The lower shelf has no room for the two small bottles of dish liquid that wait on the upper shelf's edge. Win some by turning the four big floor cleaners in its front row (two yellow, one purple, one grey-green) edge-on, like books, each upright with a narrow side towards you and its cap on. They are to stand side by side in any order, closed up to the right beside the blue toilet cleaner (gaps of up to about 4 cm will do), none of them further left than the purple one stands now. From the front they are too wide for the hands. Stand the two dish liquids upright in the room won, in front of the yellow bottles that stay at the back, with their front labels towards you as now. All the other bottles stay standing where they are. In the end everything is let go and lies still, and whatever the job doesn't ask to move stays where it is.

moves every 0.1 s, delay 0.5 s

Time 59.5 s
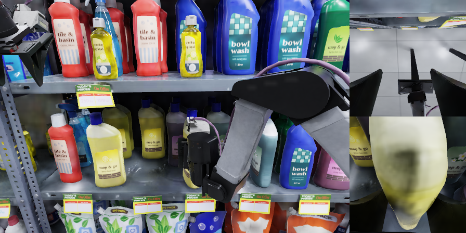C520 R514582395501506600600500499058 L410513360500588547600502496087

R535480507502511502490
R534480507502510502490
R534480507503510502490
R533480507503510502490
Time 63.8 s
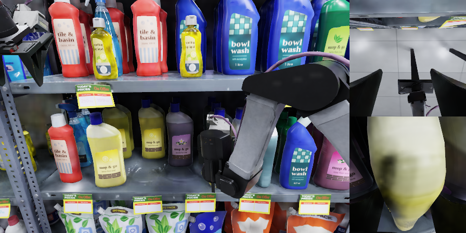C520 R537582396530506595595496470072 L410513360500588547600502496087

R474502463500494502500
R473503458500493503500
R474503463500493503500
R469502466500487504515
R463502468500481505515
R457502471499475505509
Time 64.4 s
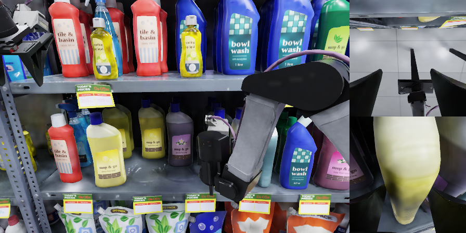C520 R535581391532506595595495469072 L410513360500588547600502496087

R451503475498470505500
R448504484498466504500
R445505490498464504500
R444506494497463502500
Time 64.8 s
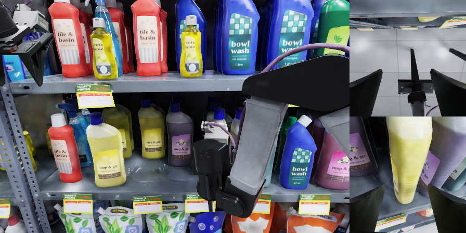C520 R531580379528506596596493472082 L410513360500588547600502496087

R445506495497462501500
R445505495498461501500
R447505495498462502500
R446506493498461502500
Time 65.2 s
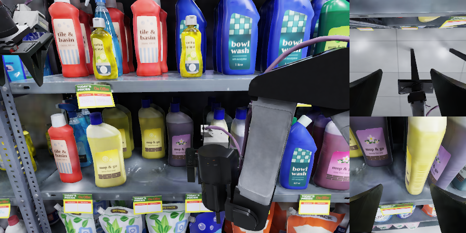C520 R524579374509506599599496491086 L410513360500588547600502496087

R444506491498461502500
R442505492498461502500
R441506492498460501500
R441511492497460500500
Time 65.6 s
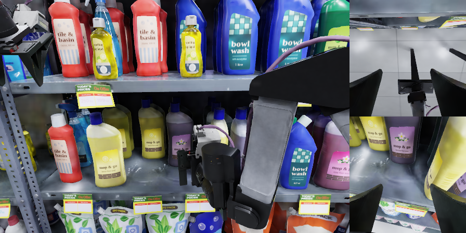C520 R513580375482508598598496518086 L410513360500588547600502496087

R442516491496460499500
R441520491496460499500
R441520491496460499500
R441520492496460499500
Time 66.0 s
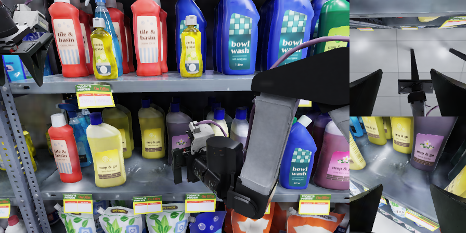C520 R503578378456506590590497544086 L410513360500588547600502496087

R441519492496460499500
R444519491495462500500
R450519488495465500500
R457520485495468500500
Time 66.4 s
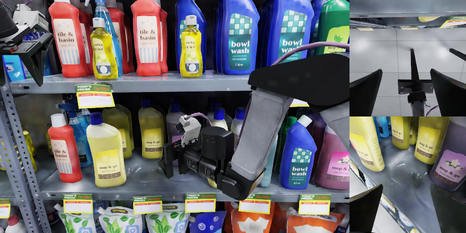C520 R493577382436506576576497565086 L410513360500588547600502496087

R469521480495475499500
R473522480495478499500
R475523482494480498500
R476524485494481498500
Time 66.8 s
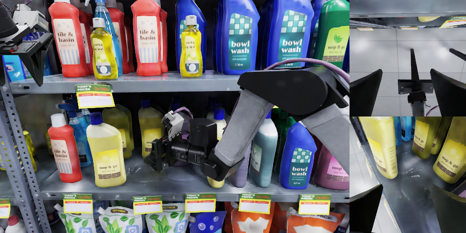C520 R477577389415506553553497585086 L410513360500588547600502496087

R480523484494482499500
R481523484495483499500
R482524483494484498500
R482525483494485498500
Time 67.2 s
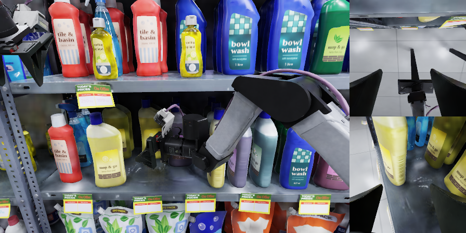C520 R470576390408505538538497592086 L410513360500588547600502496087

R483524484494485498500
R485524483494486498500
R489524482494488498500
R491524481494489498500
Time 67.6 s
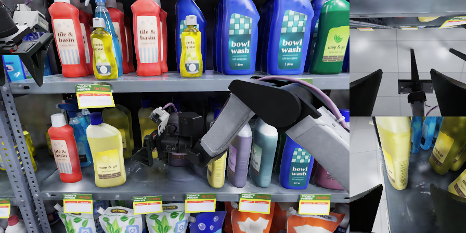C520 R466576392405504531531497595086 L410513360500588547600502496087

R491525481494490498500
R491525482494490498500
R491525482493490498500
R491525482493491498500
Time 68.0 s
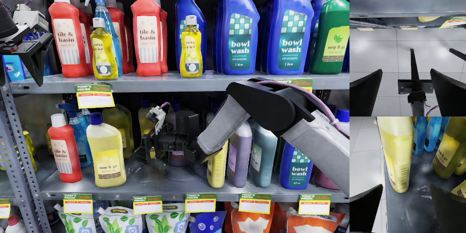C520 R463576392403505526526497597086 L410513360500588547600502496087

R492525482493491498500
R492525482493491498500
R492525482493491498500
R492525482493491498500
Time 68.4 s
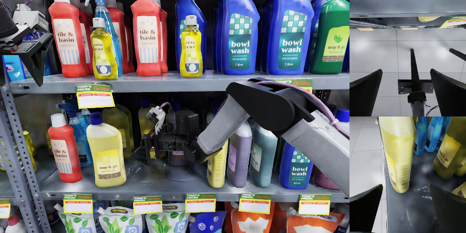C520 R463576392403505525525496597086 L410513360500588547600502496087

R492525482493491498500
R493522483494492498500
R494513486495493499500
R495502492498496501500
R496498495499497501500
R496499495
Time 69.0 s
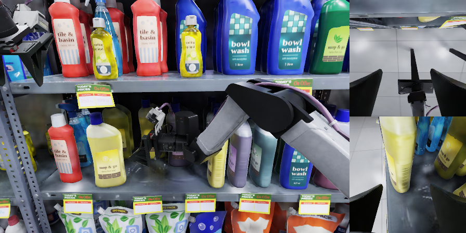C520 R463577392403505524524496597086 L410513360500588547600502496087

R496499495
R497499496
R497499496
R497499496
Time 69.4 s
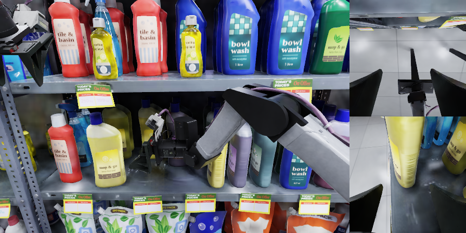C520 R463583390402508519519501598086 L410513360500588547600502496087

R496499496
R496499496
R497499496
R497501496
R497500496
R483500498499496500500
R468499501499494500500
R461498500500492501500
R458499494500492501500
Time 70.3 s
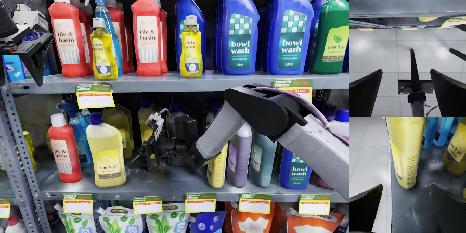C520 R462582389402507518519501598086 L410513360500588547600502496087

R461500492499493501500
R466500493499494500500
R475500494499495500500
R479500494500496501500
R481501494500497501500
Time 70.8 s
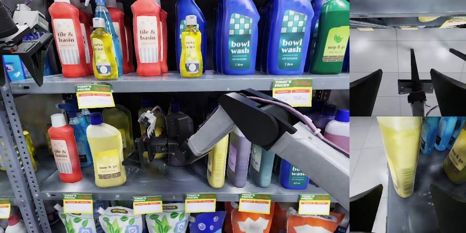C520 R454582393401508515515501599086 L410513360500588547600502496087

R482503493
R483503491
R484502492
R485502493
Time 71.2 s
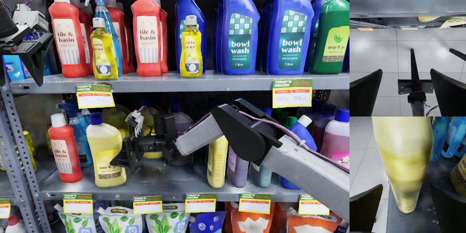C520 R445581393401507510510501599086 L410513360500588547600502496087

R486502494
R487503494
R489503494
R492503494
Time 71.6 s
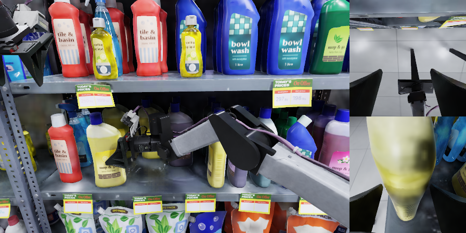C520 R441582394401507509509501600086 L410513360500588547600502496087

R494502494499499500460
R494503494499499499460
R494503494499499499460
R495503496500500500460
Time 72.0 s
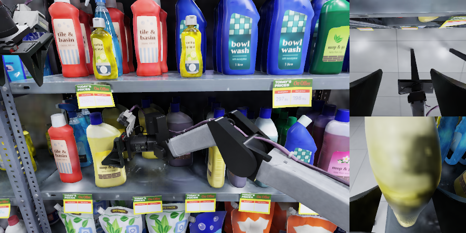C520 R438581393401507507508501600086 L410513360500588547600502496087

R496503496500500500460
R496503496500500500460
R495503496
R496503496
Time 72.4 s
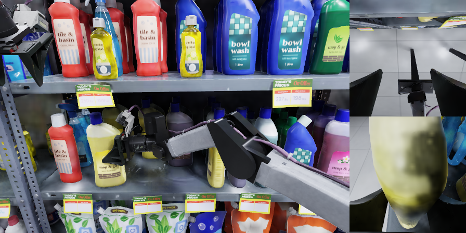C520 R437581393400507506507502600059 L410513360500588547600502496087

R495503496
R496503496
R496503496
R496503496
R496503496
R496503496
R496503496
R496503496
R496503496
R496503497
R497503497
R498503497
R498503497
R499503497
R499503497
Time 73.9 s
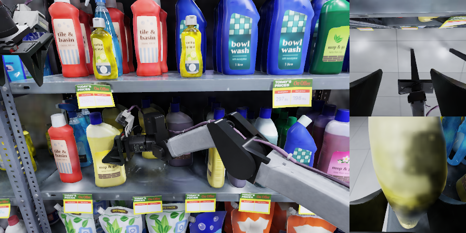C520 R437581393400507507507502600059 L410513360500588547600502496087

R499503497
R499503497
R499503497
R499503497
R499503497
R499503497
R499503497
R500503498
R500492499501503501490
R500482500502506502490
R507480502501512501490
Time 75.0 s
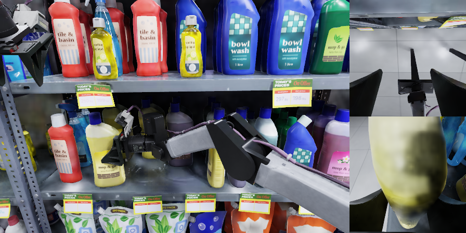C520 R436581393400507507507502600058 L410513360500588547600502496087

R513478504501516501490
R521479508500520501490
R527479512500522501490
R532479516499524501490
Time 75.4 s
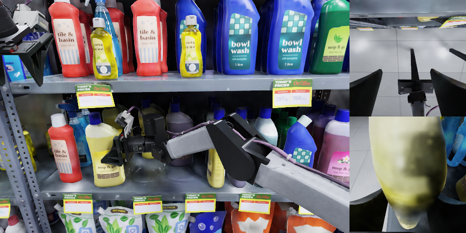C520 R436581393401505509509501600058 L410513360500588547600502496087

R535480519499526501490
R537480522499527502490
R539480524499528502490
R541480525500529502490
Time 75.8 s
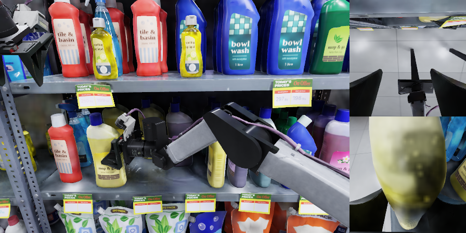C520 R439581391403505524524499597058 L410513360500588547600502496087

R544480525501530501490
R546480525501531501490
R549480526501532501490
R552480526501532501490
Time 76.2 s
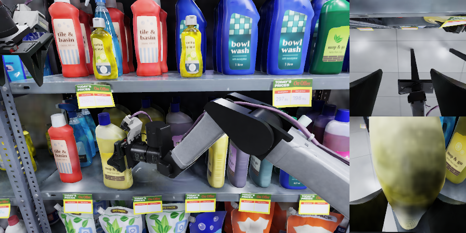C520 R446581390410505544544500590058 L410513360500588547600502496087

R554480526501533501490
R557480525501533502490
R560480525501534502490
R563480524501534501490
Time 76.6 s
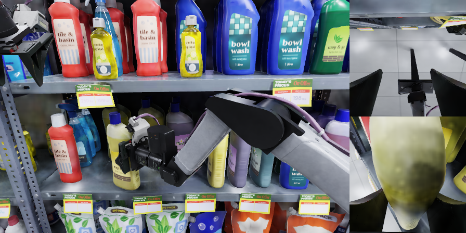C520 R454581391423505564564501577058 L410513360500588547600502496087

R565479523501534501490
R567479522501535501490
R568479520501535502490
R569478519502535501490
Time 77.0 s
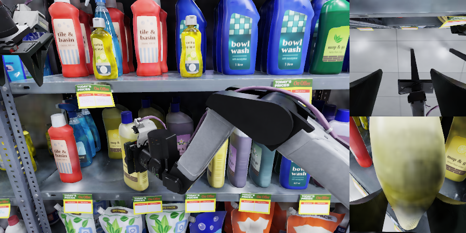C520 R463581391440505580580501560058 L410513360500588547600502496087

R570478517502536501490
R570478515502536501490
R570477513501535501490
R557477512501528501490
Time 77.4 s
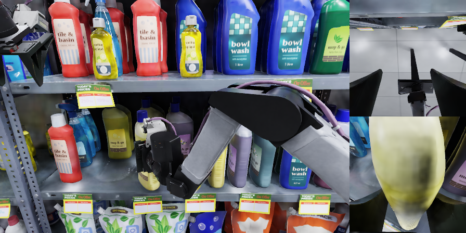C520 R475581393462506592592501538058 L410513360500588547600502496087

R554477512502525501490
R553476512502523501490
R553477511502522501490
R547476512502519501490
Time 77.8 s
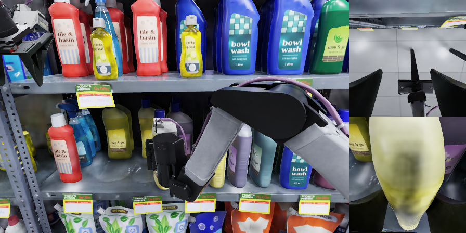C520 R488581394487506599599501513058 L410513360500588547600502496087

R545477513502517501490
R543477513502515501490
R542477512502514501490
R541477512502513500490
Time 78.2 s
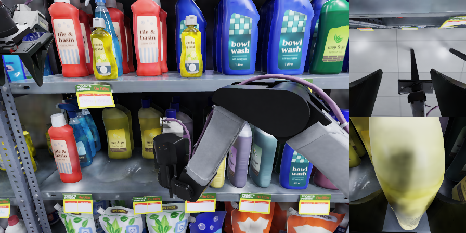C520 R496582394503506600600501497058 L410513360500588547600502496087

R540477512502512500490
R539477512502512500490
R539478512502512500490
R537478512502512500490
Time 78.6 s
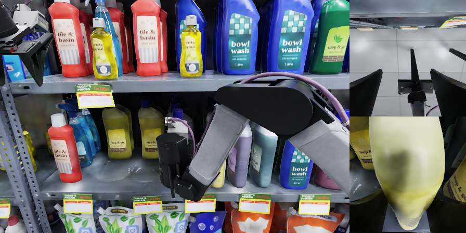C520 R501582394510506599599502490058 L410513360500588547600502496087

R534478512502511500490
R532477512502511500490
R531477512502511500490
R531477512502510500490
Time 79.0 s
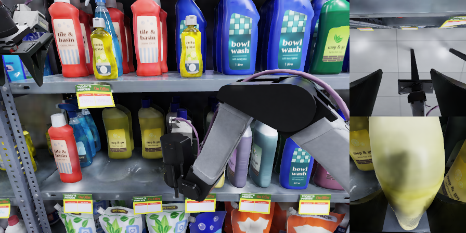C520 R504582394512506599599501487058 L410513360500588547600502496087

R530478512502510500490
R530477512502510500490
R529477512502510500490
R529477512502510500490
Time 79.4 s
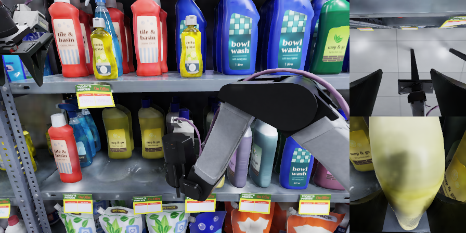C520 R506582394514506599599501486058 L410513360500588547600502496087

R529477512502510500490
R529477512502510500490
R529477512502510500490
R526478511503509501490
R516478508504507502490
R502479503504502503490
R491479501504498503490
R487478501504497504490
R487478501504497504490
R490490501502498502490
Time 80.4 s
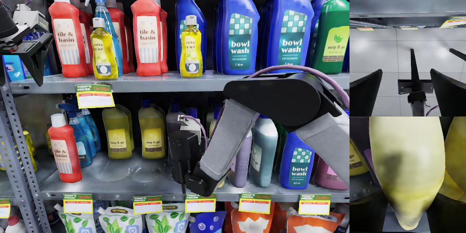C520 R514582397523507597597499477058 L410513360500588547600502496087

R494501502500500500490
R494500502500500500514
R493499502500500500512
R493499502500499500510
R488498502501497501500
R487499502501496502500
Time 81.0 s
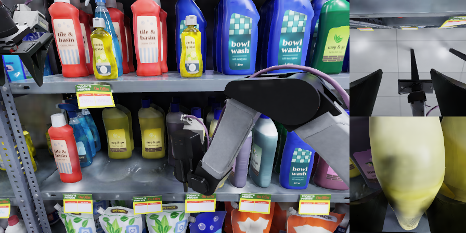C520 R517582397526507596597498474058 L410513360500588547600502496087

R487499502501496502500
R484499497501496502500
R480499492501496502500
R478499483501496502500
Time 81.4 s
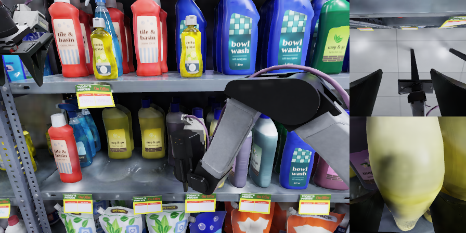C520 R518582397529507595596496471069 L410513360500588547600502496087

R478499476501497502500
R475499464501496502500
R474498457501494503500
R475497462501494504500
R477488464502492505518
R481481463503491505518
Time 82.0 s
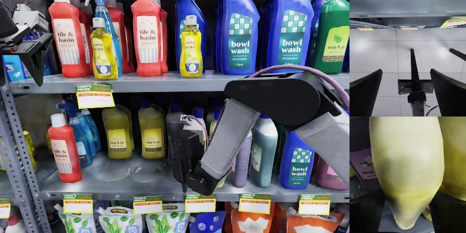C520 R518582395531506595595495470069 L410513360500588547600502496087

R482478462503490505510
R481473463502488504500
R483471465502487502500
R484469468502487502500
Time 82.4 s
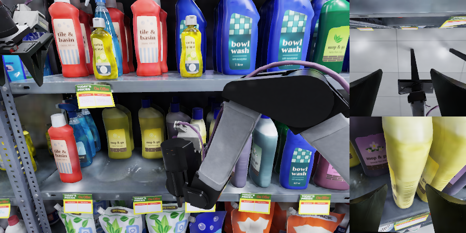C520 R515581384531506595595492470073 L410513360500588547600502496087

R485467475500487501500 L506497500504499500500
R485464482499487501500 L513493500508499500500
R485460486499487503500 L518490498511498499500
R482460489499486504500 L519488496511497499500
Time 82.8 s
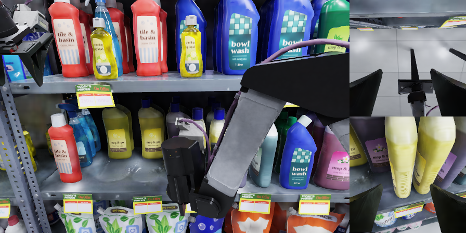C520 R514573373527504596596495474086 L410513360500588547600502496087

R480462490499484504500 L518489496511496498500
R479462491499484505500 L518492498511496498500
R477474493499485506500 L512496498507496499500
R475472494499485507500 L512496498506496499500
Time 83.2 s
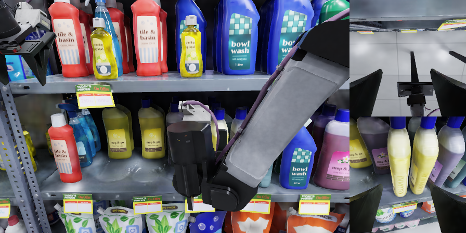C520 R516560366523503597597494478086 L413512361500586552600502495087

R474467495499485506500 L513494500508495499500
R474455495499484508500 L516493501510495499500
R473462496500486510500 L510494499507495499500
R474462496500486510500 L509495499507495499500
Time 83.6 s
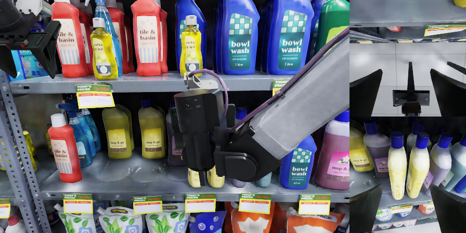C520 R518548365519504598598492482086 L418509361501578562600502496087

R476464496499486507500 L511495502509495499500
R477456496499485507500 L515494502510496499500
R476462496500487509500 L509495499507495500500
R476461496500487509500 L508495500508495500500
